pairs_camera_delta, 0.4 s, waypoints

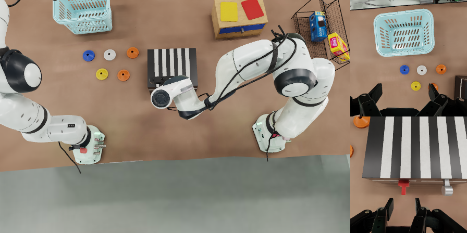R -56 -114 1127, -1 -13 99, 100 -5 1, 45. L -500 -557 874, -2 16 99, 100 -4 3, 89. Camera 1217, -1 -20 -98

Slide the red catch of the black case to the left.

R: position x=-3 y=-5 z=+0 rotation rx=+0.9 ry=+0.6 rz=+0.7 grip=-1
